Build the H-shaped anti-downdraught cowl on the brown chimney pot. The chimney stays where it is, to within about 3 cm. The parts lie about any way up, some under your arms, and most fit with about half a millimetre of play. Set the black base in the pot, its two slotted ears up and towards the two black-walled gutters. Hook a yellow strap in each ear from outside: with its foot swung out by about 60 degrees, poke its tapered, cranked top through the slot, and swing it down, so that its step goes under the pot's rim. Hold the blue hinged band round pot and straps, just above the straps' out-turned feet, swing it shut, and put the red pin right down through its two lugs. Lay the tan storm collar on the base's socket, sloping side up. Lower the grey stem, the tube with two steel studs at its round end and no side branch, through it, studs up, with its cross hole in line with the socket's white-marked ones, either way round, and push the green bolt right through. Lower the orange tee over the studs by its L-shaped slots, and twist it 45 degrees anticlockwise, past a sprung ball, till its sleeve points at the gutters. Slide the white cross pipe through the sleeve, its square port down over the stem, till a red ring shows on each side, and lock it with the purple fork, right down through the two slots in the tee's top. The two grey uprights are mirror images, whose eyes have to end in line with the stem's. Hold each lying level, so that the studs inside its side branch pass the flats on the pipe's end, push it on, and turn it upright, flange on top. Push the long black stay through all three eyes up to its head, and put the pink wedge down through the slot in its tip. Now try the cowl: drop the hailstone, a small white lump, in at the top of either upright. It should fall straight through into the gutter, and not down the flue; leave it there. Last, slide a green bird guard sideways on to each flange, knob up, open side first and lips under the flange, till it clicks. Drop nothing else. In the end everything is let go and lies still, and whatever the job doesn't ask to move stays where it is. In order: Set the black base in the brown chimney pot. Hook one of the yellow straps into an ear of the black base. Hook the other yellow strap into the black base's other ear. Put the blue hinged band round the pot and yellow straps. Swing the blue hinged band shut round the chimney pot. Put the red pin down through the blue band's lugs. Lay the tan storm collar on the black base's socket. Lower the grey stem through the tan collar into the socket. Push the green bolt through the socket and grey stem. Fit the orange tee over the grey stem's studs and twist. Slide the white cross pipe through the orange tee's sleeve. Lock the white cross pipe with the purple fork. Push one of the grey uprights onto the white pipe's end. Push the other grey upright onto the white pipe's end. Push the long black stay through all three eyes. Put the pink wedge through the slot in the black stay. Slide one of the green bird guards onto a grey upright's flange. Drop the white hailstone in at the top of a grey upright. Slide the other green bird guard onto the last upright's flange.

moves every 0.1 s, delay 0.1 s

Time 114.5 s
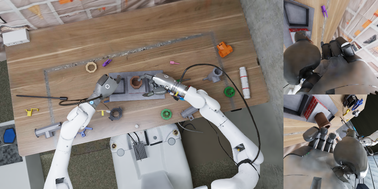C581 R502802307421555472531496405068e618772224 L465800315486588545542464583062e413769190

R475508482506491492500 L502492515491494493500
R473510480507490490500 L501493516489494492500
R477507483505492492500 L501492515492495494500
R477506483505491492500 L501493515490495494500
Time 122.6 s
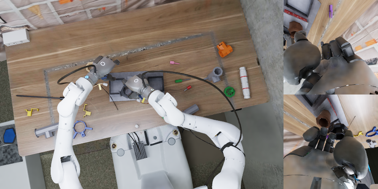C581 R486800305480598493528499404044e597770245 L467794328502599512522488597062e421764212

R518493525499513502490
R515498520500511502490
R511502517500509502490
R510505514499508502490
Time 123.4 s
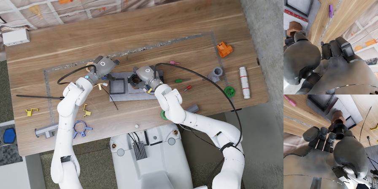C581 R495799318475597497504498400044e597771244 L467794328502599512522488597062e421764212

R500510500
R500509500
R500509501
R500508500
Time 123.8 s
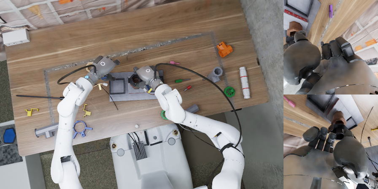C581 R496802319474597497504498400044e597771243 L467794328502599512522488597062e421764212

R499505499
R499503499
hold
hold
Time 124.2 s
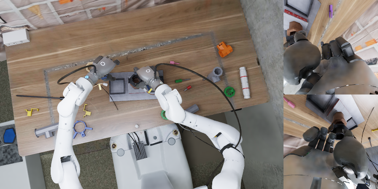C581 R496803319474597497504498400044e597772243 L467794328502599512522488597062e421764212

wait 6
R499502500500501500490
R499504499
R499504498
R500502499
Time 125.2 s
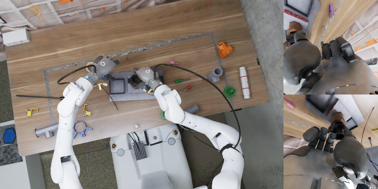C581 R495804319474597497503498400044e596772243 L467794328502599512522488597062e421764212

hold
hold
R501500501501500499490
hold
hold
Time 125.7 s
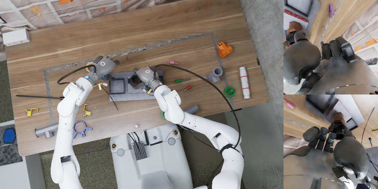C581 R495805318475597498503498400044e596773242 L467794328502599512522488597062e421764212

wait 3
R501502500
R501503500
R500505500
R500506499
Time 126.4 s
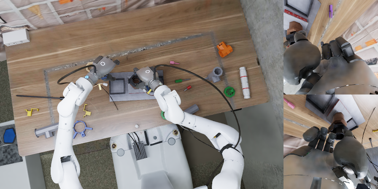C581 R496805319475597498503499400044e596773242 L467794328502599512522488597062e421764212

R500507499
R500506499
R500506499
R501504499
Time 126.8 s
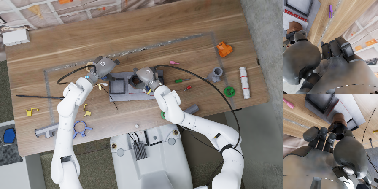C581 R495806319475597498504499400044e596773242 L467794328502599512522488597062e421764212

R501503500
R501503500
R501503500
R501502500
R501502500
R501502500
R501502500
R501502500
R501502500
hold
R501504500
R501506500
R501507500
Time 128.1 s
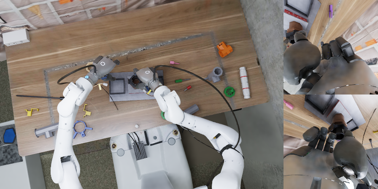C581 R495808319475597498504499400044e596773241 L467794328502599512522488597062e421764212

R501508500
R500508500
R500508500
R500505500
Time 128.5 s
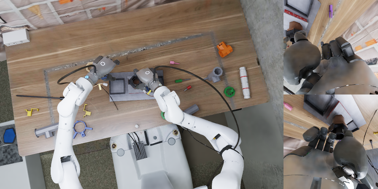C581 R495810319475597498503499400044e596774241 L467794328502599512522488597062e421764212

hold
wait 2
R500501501500500500514
R500500501
R500500502500500500508
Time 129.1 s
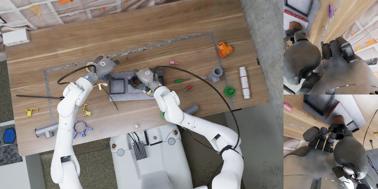C581 R496811319475597498503499400047e596774240 L467794328502599512522488597062e421764212

R499499502
R498497502501500500506
R498496502501500500507
R497496501501499501510
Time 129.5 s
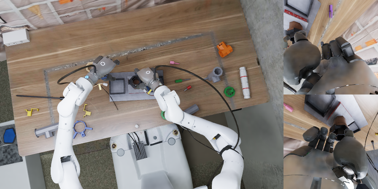C581 R496812320476597498502498400053e596774240 L467794328502599512522488597062e421764212

R496497500501499501508
R498497500500500500505
R498497499
R496496499
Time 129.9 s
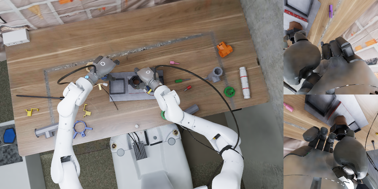C581 R496812320476597498502498400061e596774241 L467794328502599512522488597062e421764212

R496496499
R497497499
R497497499
R497497499
R497497499
R497497499
R497497499
R498498499
hold
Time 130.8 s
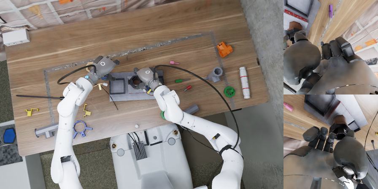C581 R496811320476597498502498400061e596774241 L467794328502599512522488597062e420764211

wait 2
R501492500 L493507489500498505500
R503485500 L485515479499496510500
R504485503 L487515480498497508500
R506483504 L489514480499498508477
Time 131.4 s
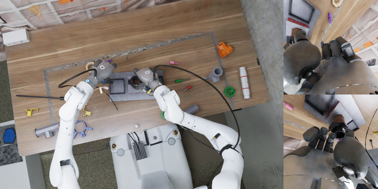C581 R496808319475597497503498400061e596773242 L464798324493599511520491598062e419766207

R507481502 L484516477499497510477
R507477503 L482520472498497512490
R505484503 L490513482499498507500
R505488503 L491512482500499507500
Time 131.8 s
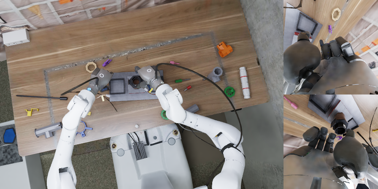C581 R498802319476597498503498400061e598771244 L458804315480598509517495598039e416767199

R505489502 L485516478500498510500
R505486503 L482521472499498512500
R504489502 L491513481499499507500
R502495502 L491512481499500507500
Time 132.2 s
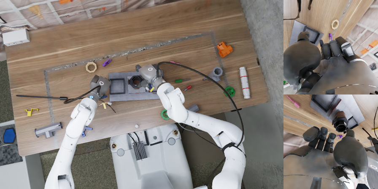C581 R499797320476597498503498400061e598769245 L452810307467594508515497599039e413768192

R502499501 L485515478500500510500
L482521472500499512500
L491514481500500507500
L492514481500501506500
